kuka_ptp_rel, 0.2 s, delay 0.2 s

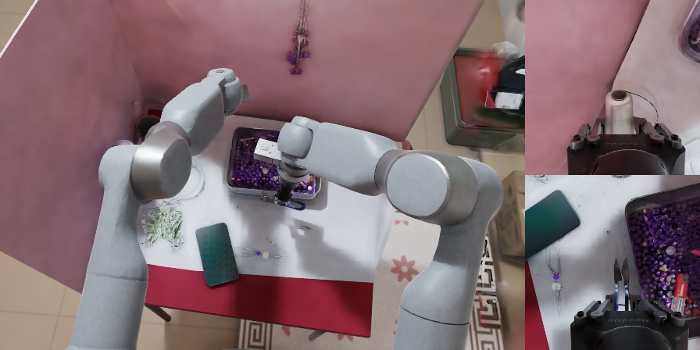R joints 51 88 -118 83 96 -35 -32, 494 -36 78, -1 7 -100, 97 -22 -3, 21. L joints -33 -90 135 -45 -86 41 29, 739 227 68, 36 35 -86, -83 -31 -47, 41. Camera 60 2 1151, 42 1 -91, 8 -100 2

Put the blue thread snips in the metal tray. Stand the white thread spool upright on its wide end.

R: PTP_REL {A1 -4.78, A2 0.21, A3 1.82, A4 -8.96, A5 -7.45, A6 -0.32, A7 -7.48}
R: GRIP(9.5)
L: PTP_REL {A1 -2.15, A2 2.81, A3 -2.53, A4 -4.46, A5 -9.54, A6 -0.11, A7 -9.58}
L: GRIP(36.7)
